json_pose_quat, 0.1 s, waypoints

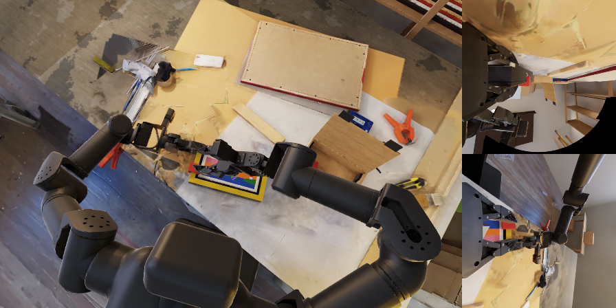R 335 133 160, -7 80 -60, 99 10 2, 46. L 390 136 60, 14 -98 -14, 2 -14 99, 57. Camera 158 -38 957, 27 9 -96, 36 -93 1
{"right": {"position": [0.335, 0.133, 0.160], "rotation": [0.327, -0.595, -0.667, -0.306], "gripper": 0.046}, "left": {"position": [0.390, 0.136, 0.060], "rotation": [0.653, 0.754, 0.055, 0.048], "gripper": 0.057}}

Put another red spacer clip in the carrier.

{"right": {"position": [0.307, 0.146, 0.157], "rotation": [0.331, -0.594, -0.670, -0.299]}, "left": {"position": [0.389, 0.135, 0.060], "rotation": [0.651, 0.755, 0.055, 0.048], "gripper": 0.015}}
